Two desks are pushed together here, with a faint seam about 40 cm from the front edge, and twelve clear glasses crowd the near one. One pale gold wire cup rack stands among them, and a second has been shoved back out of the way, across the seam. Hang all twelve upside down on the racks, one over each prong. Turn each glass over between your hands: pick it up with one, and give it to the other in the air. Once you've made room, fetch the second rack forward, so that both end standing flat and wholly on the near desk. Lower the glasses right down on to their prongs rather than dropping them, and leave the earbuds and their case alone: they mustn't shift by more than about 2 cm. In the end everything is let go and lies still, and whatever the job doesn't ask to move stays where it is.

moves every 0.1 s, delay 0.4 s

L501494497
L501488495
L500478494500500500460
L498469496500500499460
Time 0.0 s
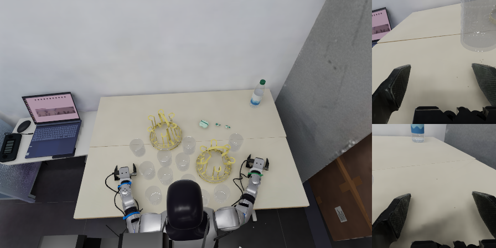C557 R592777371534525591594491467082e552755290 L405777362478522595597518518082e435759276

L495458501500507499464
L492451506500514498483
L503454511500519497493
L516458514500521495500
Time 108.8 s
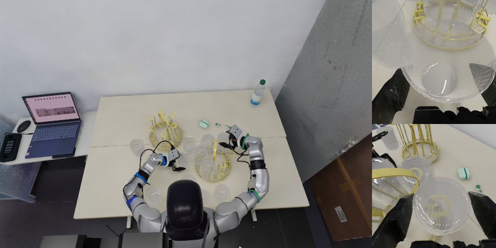C557 R537738379430554546556501583070e565718311 L488771360583554517521498402075e431737311

R500506500
R501503501
hold
R502501500
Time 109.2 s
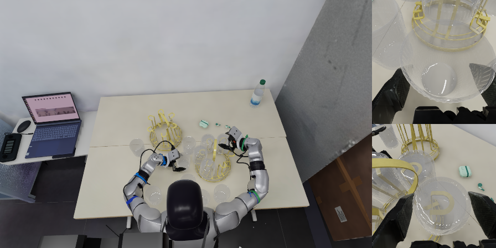C557 R536741379430554546555501583070e565720310 L488771360583554516520498402075e431737311

R502500500
R502500500
R502500500
R502501500
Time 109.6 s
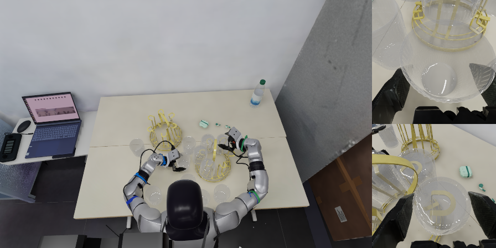C557 R536741379430554546555501583070e565721310 L488771360583554516520498402075e431737311

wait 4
L500496500
R500502499 L500491500
R500502499500500499514 L499485501
R500502499499500499513 L499481502
R500502500499500499510 L500477502
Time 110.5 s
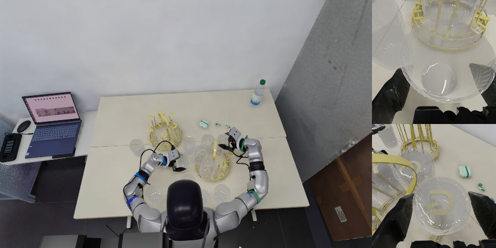C557 R536741379430553547556501583070e565721310 L488771360583554516520498402075e431736311

R500502500 L499475501
R506496496 L497472499
R511490491 L494471499498500497490
R515483487 L494469495495501496490
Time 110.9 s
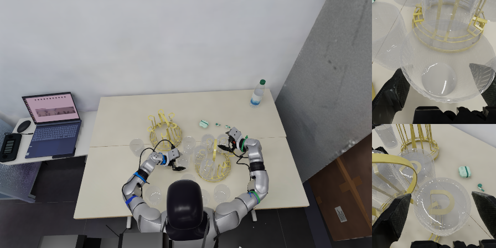C557 R537741379430553547556500583082e566720310 L488766360582555516520499402075e430734312

R516479486 L493468494493501495490
R517476484502497501500 L494466491491501494490
R517475482504496501500 L498465490489502492490
R511477484510492500500 L501466489489502492490
